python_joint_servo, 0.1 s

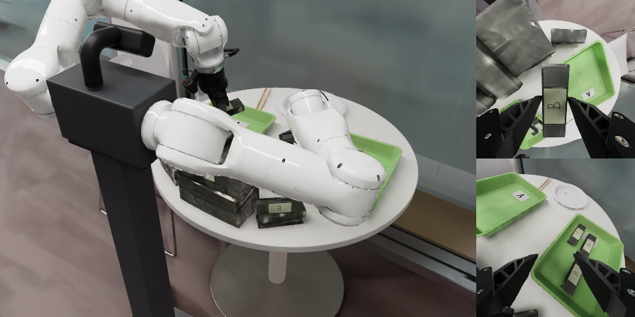R joints -42 -16 29 -114 67 46 -5, 487 -225 168, 59 24 -77, 57 -80 18, 62. L joints -27 -67 23 -106 11 -44 -61, 401 14 247, 21 0 -98, 57 81 13, 41. Camera -537 -608 922, 69 41 -60, 50 -86 -1
right.servo_j([-0.733, -0.284, 0.499, -1.987, 1.177, 0.800, -0.089])
right.gripper.move(0.062)
left.servo_j([-0.476, -1.169, 0.404, -1.843, 0.200, -0.761, -1.067])
left.gripper.move(0.041)

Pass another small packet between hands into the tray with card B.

right.servo_j([-0.628, -0.281, 0.480, -2.039, 0.968, 0.836, 0.162])
right.gripper.move(0.066)
left.servo_j([-0.384, -1.141, 0.335, -1.802, 0.509, -0.953, -0.925])
left.gripper.move(0.026)
